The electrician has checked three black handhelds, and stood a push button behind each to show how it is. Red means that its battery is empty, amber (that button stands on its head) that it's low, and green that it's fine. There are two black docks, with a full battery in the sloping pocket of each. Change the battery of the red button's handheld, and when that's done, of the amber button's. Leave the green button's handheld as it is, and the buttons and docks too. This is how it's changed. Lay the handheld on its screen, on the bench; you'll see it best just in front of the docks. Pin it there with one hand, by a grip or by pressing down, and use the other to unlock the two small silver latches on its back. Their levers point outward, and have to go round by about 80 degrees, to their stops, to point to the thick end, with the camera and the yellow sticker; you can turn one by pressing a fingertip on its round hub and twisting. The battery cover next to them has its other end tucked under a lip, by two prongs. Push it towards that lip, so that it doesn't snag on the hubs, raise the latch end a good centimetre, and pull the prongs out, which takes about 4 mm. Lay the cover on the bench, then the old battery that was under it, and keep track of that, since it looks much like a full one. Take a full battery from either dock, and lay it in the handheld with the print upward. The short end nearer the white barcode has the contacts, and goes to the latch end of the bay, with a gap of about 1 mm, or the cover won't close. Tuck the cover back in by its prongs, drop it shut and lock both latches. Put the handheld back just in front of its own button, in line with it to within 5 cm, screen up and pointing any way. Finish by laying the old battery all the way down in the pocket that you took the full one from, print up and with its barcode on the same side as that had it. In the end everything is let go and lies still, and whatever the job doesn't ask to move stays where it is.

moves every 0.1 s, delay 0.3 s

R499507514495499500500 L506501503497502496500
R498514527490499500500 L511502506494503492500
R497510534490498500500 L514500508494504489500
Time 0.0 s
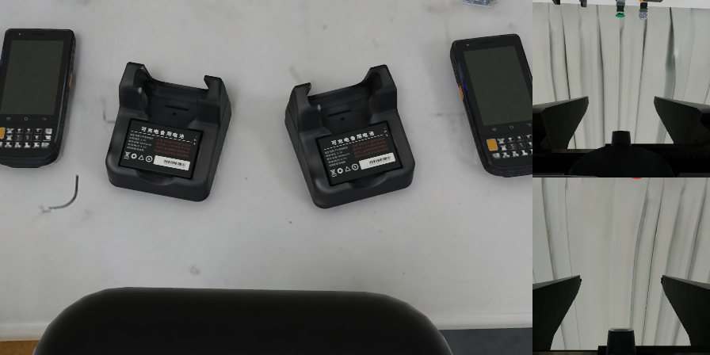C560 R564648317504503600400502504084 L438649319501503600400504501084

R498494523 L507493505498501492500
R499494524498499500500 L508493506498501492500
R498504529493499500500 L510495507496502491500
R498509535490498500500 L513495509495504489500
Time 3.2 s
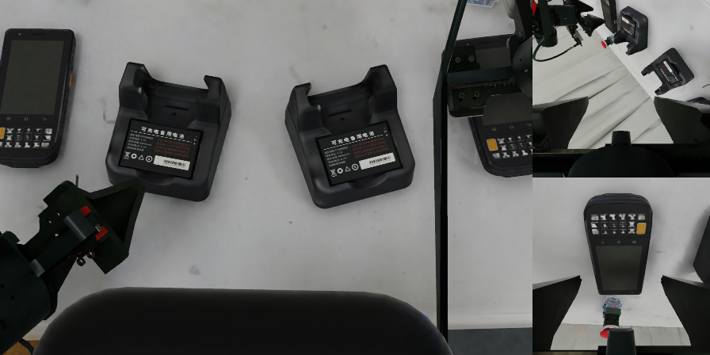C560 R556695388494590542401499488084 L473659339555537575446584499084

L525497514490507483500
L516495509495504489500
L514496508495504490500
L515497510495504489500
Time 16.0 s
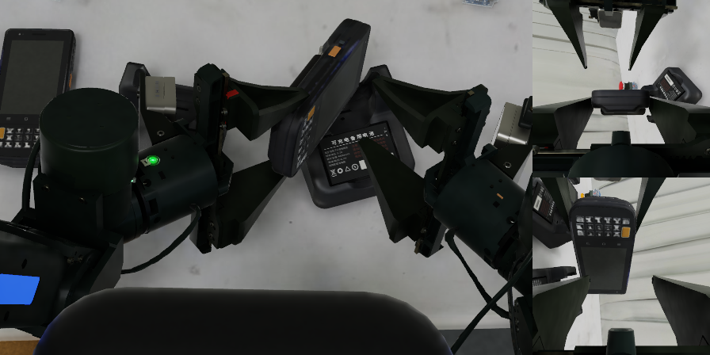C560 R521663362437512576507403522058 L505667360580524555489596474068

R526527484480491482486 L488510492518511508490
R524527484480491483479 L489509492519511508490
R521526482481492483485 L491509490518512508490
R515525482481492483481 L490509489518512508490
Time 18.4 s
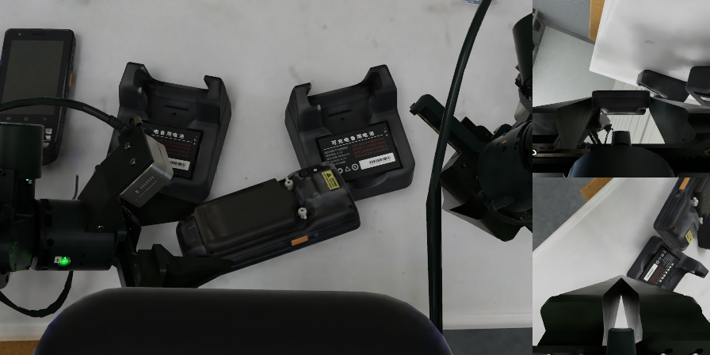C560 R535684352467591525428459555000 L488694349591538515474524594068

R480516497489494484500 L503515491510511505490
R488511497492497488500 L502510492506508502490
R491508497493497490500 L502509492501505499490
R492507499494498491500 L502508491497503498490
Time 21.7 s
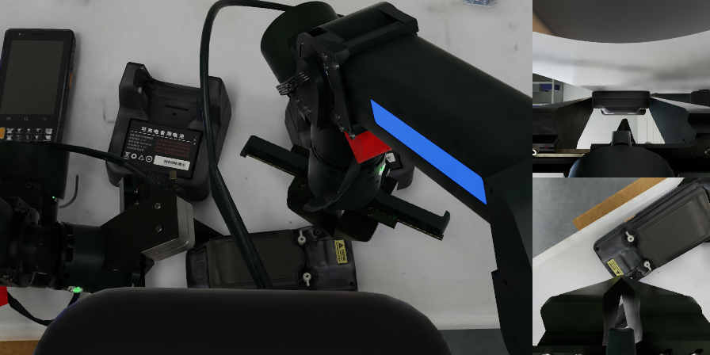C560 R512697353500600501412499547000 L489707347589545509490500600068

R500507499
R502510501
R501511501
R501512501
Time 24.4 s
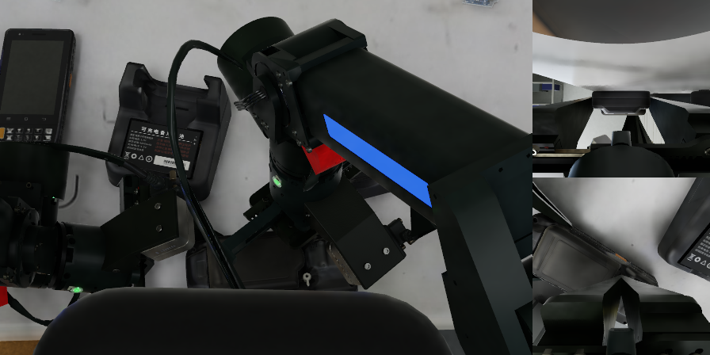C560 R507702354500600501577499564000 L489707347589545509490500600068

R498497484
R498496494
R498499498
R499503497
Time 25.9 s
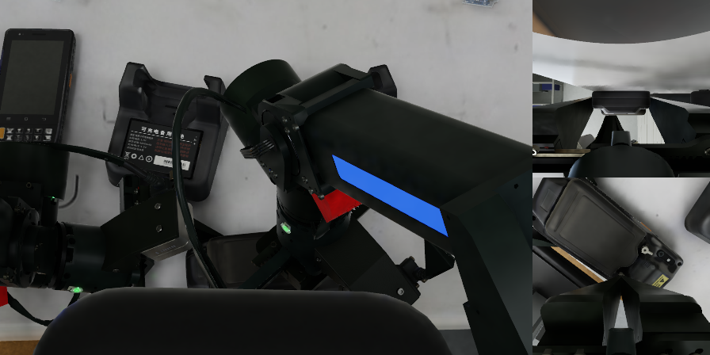C560 R507703345501600502560498580000 L489707347589545509490500600068

R499506497499436499500
R499506496499436499500
R499506496499436499500
R499506496498436499500
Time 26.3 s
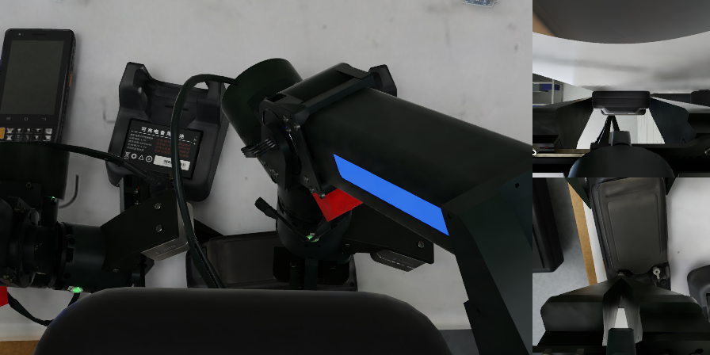C560 R507703345500600502488498599000 L489707347589545509490500600068

R500506496498436499500
R501506495498458499500
R501506495498480499500
R501497494498494499500
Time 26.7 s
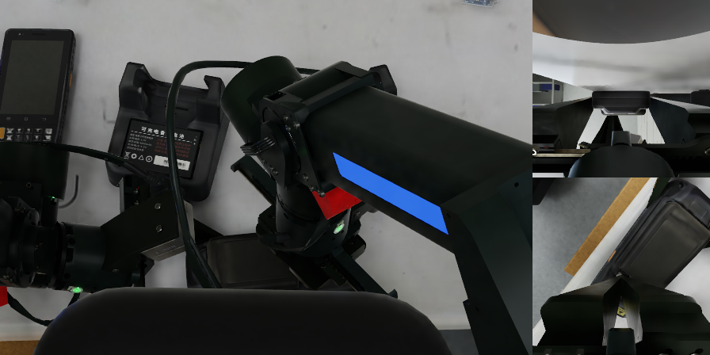C560 R507703346499600503422498562000 L489707347589545509490500600068

R501488494498498499500
R501487493496506501514
R498487493496514504506
R492490498497519506509
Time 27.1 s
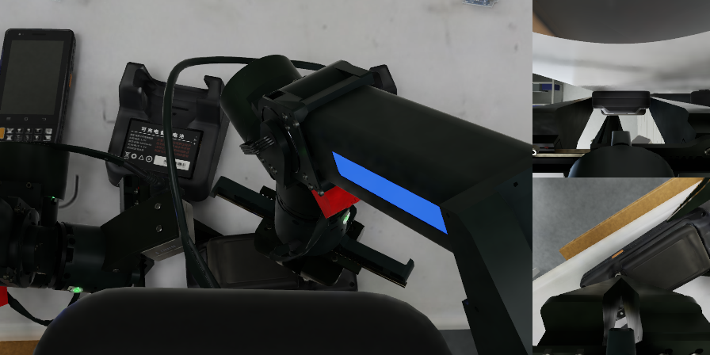C560 R507703345500600502413499549000 L489707347589545509490500600068

R489493501497521506506
R488495503497522506516
R488497503496522506511
R488498503496521506516
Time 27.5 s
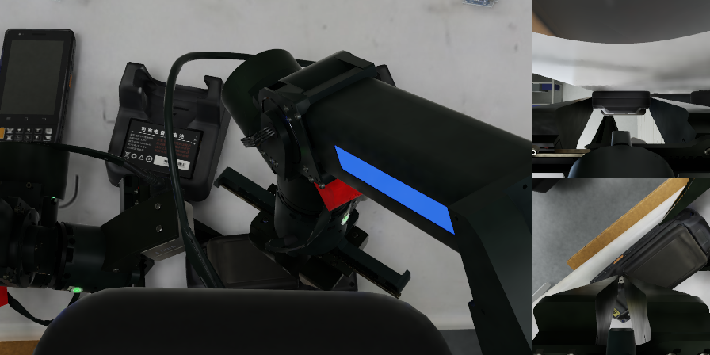C560 R505700344495600499424497564011 L489707347589545509490500600068

R488498503496521506512
R487498503496522506517
R487497504496522506512
R486497505496522506516
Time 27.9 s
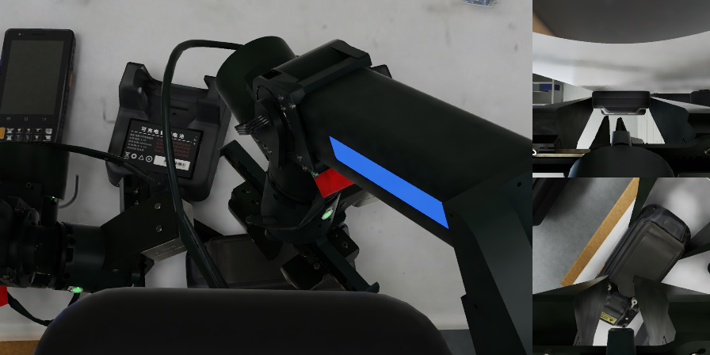C560 R501700345489599497443496582032 L489707347589545509490500600068

R487497504496520506511
R491498502497514504506
R492498502498512503512
R492498502498512504511
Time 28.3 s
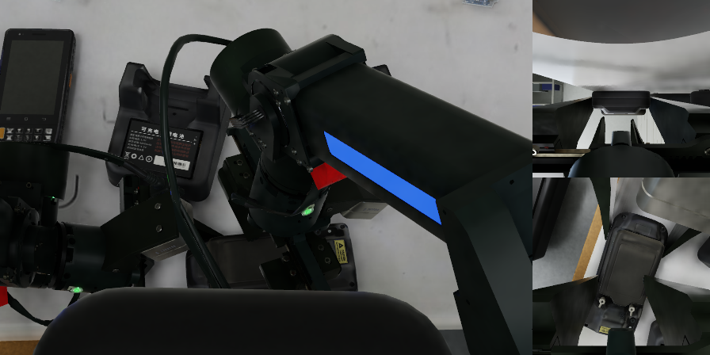C560 R496700347482598497467497594052 L489707347589545509490500600068

R490497502498513504506
R493498501498509503500
R495501500498506502505
R495503500498506503505
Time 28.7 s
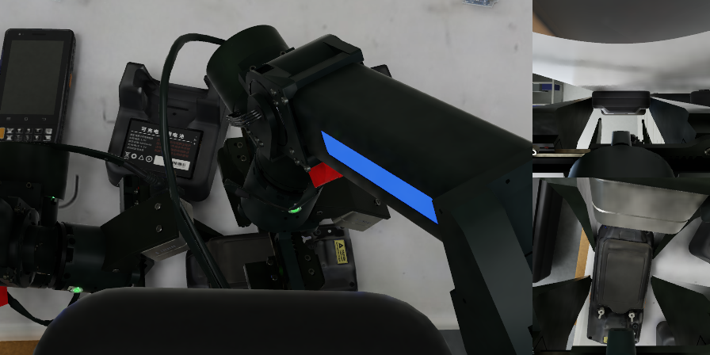C560 R494700349478598498482498598063 L489707347589545509490500600068

R496502500498505502500
R497500499499503502500
R498500498
R498499498
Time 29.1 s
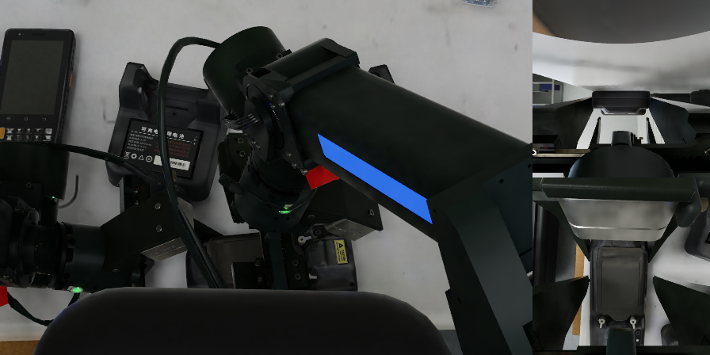C560 R493701349476597499490499599067 L489707347589545509490500600068

R499497498
R499498498
R499498498
R500498498
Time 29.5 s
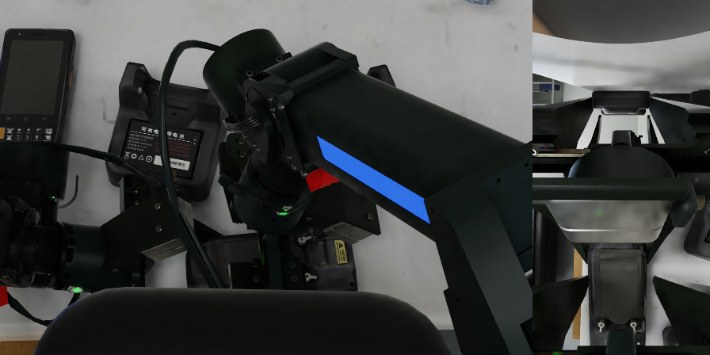C560 R492701349476597499491499600067 L489707347589545509490500600068

R500498499
hold
hold
hold
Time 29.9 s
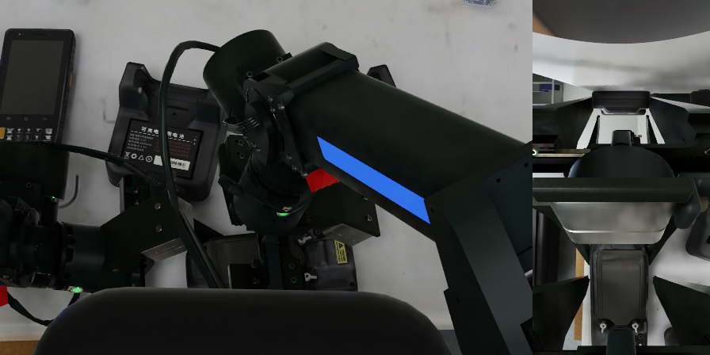C560 R492701349476597498491500600067 L489707347589545509490500600068

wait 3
R500503500
R501506501
R501507501
R501508500
R500511499
R500510499
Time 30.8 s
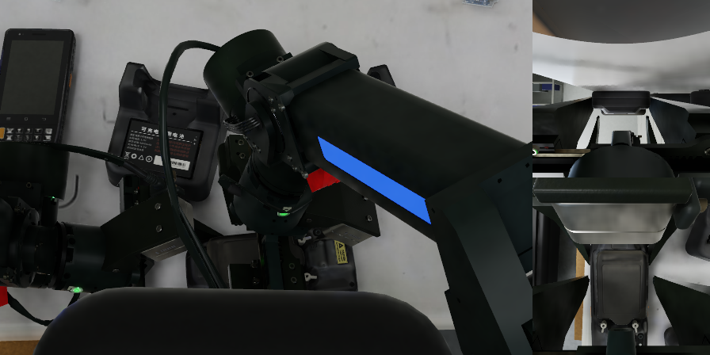C560 R492701349475597499491499600067 L489707347589545509490500600068

R500508500
R500506499
R501505499
R501505500
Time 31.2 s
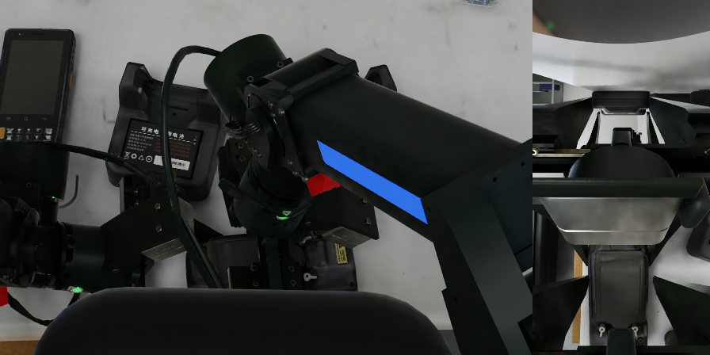C560 R492703349475597499491499600067 L489707347589545509490500600068

R501505499499500499460
R501504499499500500460
R501502500499500500460
R500501500499500500460
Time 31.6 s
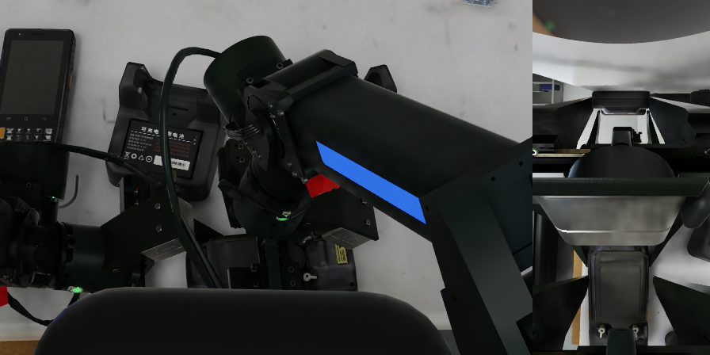C560 R492704349475597498491499600055 L489707347589545509490500600068

R500501499499500500460
hold
hold
hold
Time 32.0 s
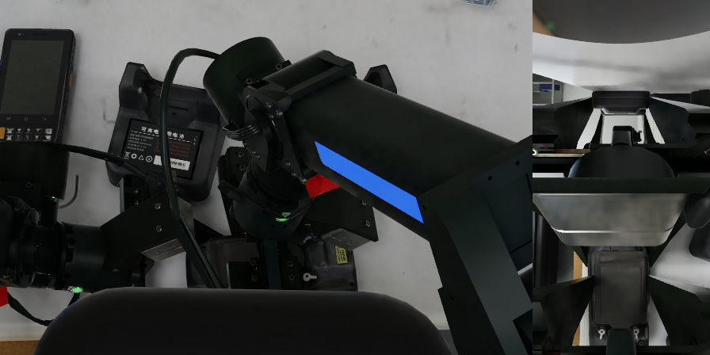C560 R492704349475597498491500600055 L489707347589545509490500600068

hold
R499500499500500499490
R497499498500500498490
R498497499500500492490
R498496499501500486490
R499497498501500486490
R499497498501500489490
R499497499501501491490
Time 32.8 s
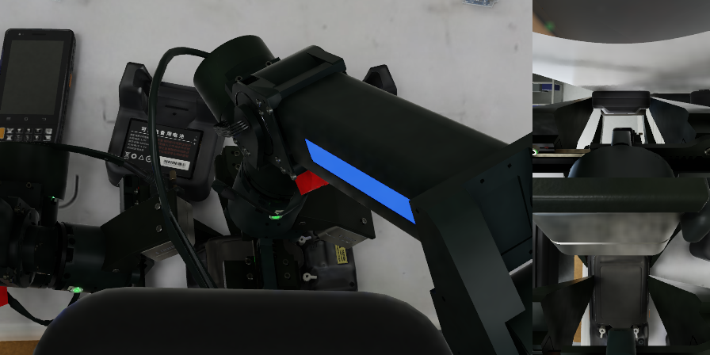C560 R492703349484599498491500600055 L489707347589545509490500600068

R499497498501500490490
R501498499500500494490
R502499499
R503499499
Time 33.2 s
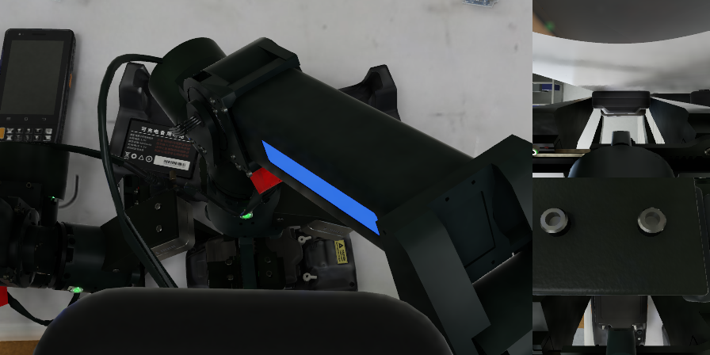C560 R492702349497600500491500600055 L489707347589545509490500600068

R504499499
R503499499
R503499499
R502497498
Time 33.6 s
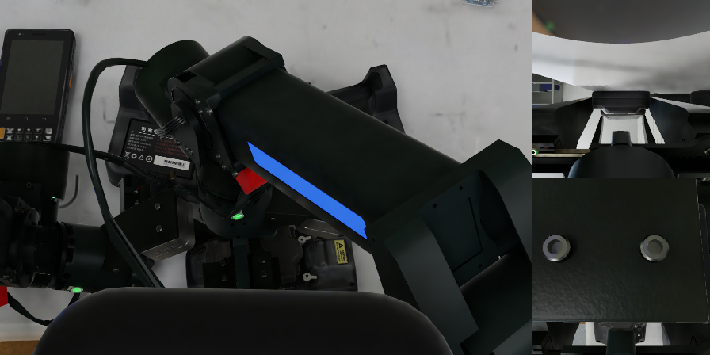C560 R492702349499600500491500600055 L489707347589545509490500600068

R502495499
R502491498
R503486498
R513480500501500503490
R523474501501501507490
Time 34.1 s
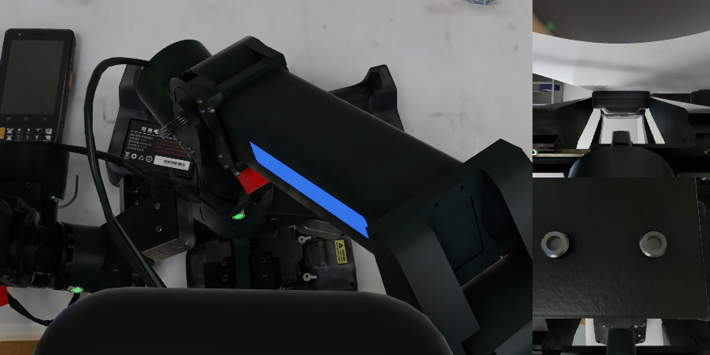C560 R492702348499600499491501600055 L489707347589545509490500600068

R533481502501501508490
R537491504502501507490
R536497503502501507490
R521496504503500505490
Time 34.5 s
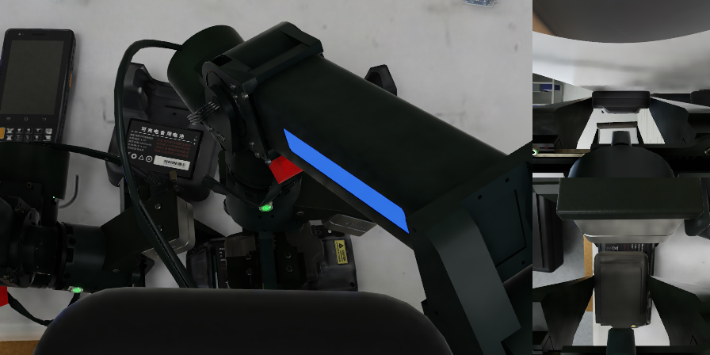C560 R500696347493600498493502600055 L489707347589545509490500600068

R522495505503500505490
R527495503503500506490
R537496503503501506490
R526495505503501504490
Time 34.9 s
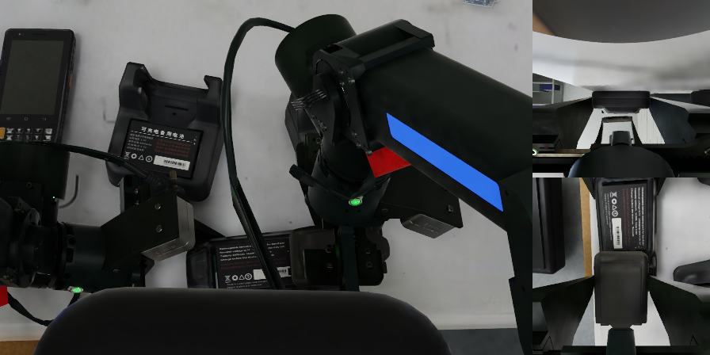C560 R511697347487599497495502600055 L489707347589545509490500600068

R521499505503500504490
R521503503503499505490
R525503503503500505490
R516506505503500503490
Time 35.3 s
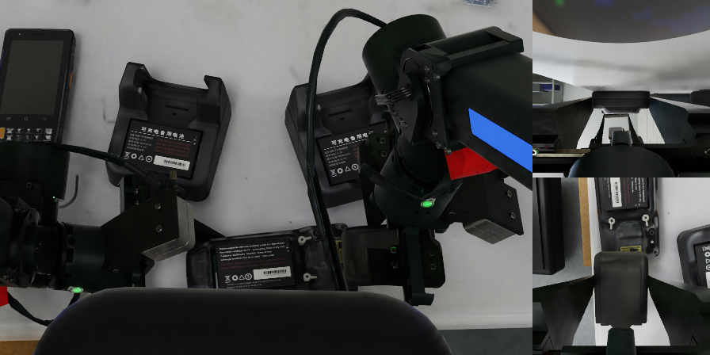C560 R522698348480598498498502600055 L489707347589545509490500600068

R505509505503499501490
R499511504503499501490
R500511503
R501507504
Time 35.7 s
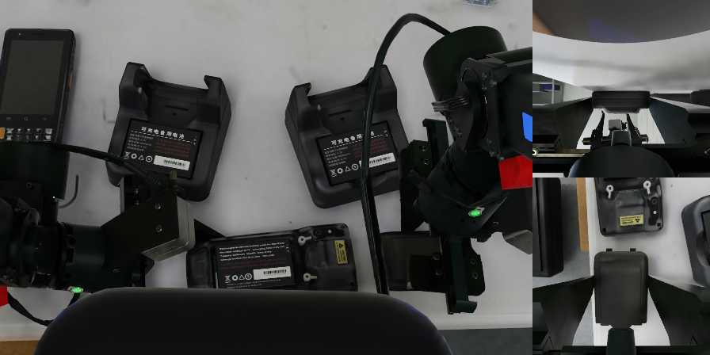C560 R529702348476597499499501600055 L489707347589545509490500600068

R501505504
R500505503
R500505502
R500505502
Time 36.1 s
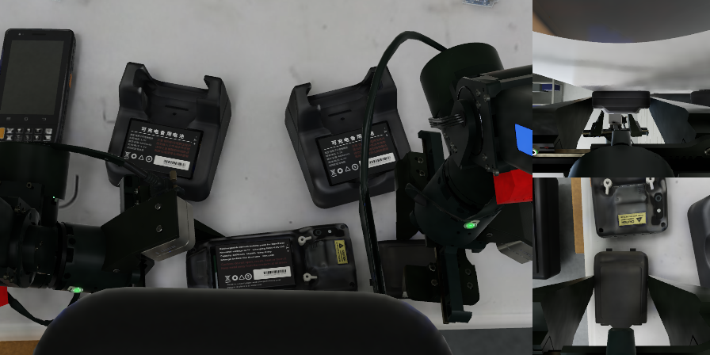C560 R529706348475597499499501600055 L489707347589545509490500600068

R501503503
R501500503
R500499503
R501500502
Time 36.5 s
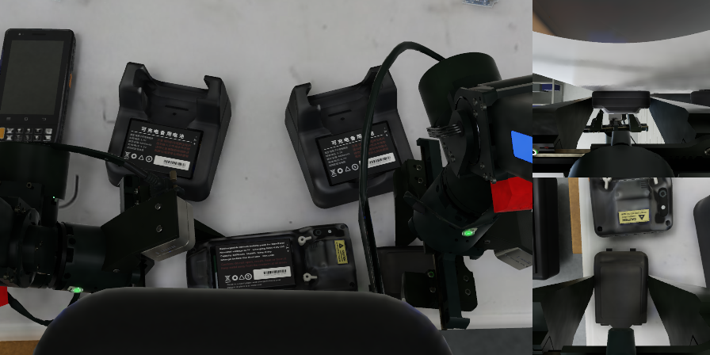C560 R529709348475597499499501600055 L489707347589545509490500600068

R501499502
R500499502
R500499502
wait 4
R501499500500500499514
